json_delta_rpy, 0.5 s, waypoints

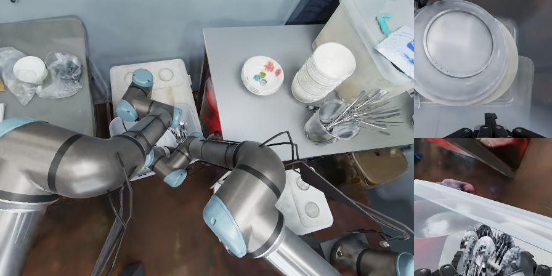R 546 35 -339, 20 -47 -86, -30 80 -51, 75. L 720 198 -276, -10 21 -97, -14 96 22, 0. Camera 259 88 701, 31 -18 -93, -22 -97 11

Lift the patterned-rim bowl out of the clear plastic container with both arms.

{"right": {"position": {"x": -0.2, "y": 5.3, "z": -2.2}, "rotation": {"roll": -0.1, "pitch": 0.0, "yaw": 0.1}}, "left": {"position": {"x": -0.1, "y": -0.1, "z": -0.1}, "rotation": {"roll": 0.0, "pitch": 0.1, "yaw": 0.0}}}
